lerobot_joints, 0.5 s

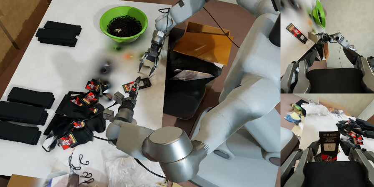R joints 20 56 -93 74 51 27 -35, 486 27 162, -3 83 -56, 93 23 29, 63. L joints -53 -26 131 -92 -136 33 56, 433 191 308, 20 -95 -25, -1 -25 97, 82. Camera 151 695 1192, 24 -45 -86, -87 -49 1
{"right_j1.pos": 20.3, "right_j2.pos": 55.5, "right_j3.pos": -92.7, "right_j4.pos": 73.5, "right_j5.pos": 50.8, "right_j6.pos": 26.9, "right_j7.pos": -35.1, "right_grip.pos": 63, "left_j1.pos": -53.0, "left_j2.pos": -25.9, "left_j3.pos": 131.3, "left_j4.pos": -91.5, "left_j5.pos": -135.9, "left_j6.pos": 32.6, "left_j7.pos": 55.9, "left_grip.pos": 82}

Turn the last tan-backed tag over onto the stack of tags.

{"right_j1.pos": 24.0, "right_j2.pos": 58.3, "right_j3.pos": -95.6, "right_j4.pos": 76.4, "right_j5.pos": 30.9, "right_j6.pos": 26.9, "right_j7.pos": -26.6, "right_grip.pos": 59, "left_j1.pos": -55.0, "left_j2.pos": -29.1, "left_j3.pos": 136.3, "left_j4.pos": -91.5, "left_j5.pos": -137.7, "left_j6.pos": 30.2, "left_j7.pos": 58.8, "left_grip.pos": 82}
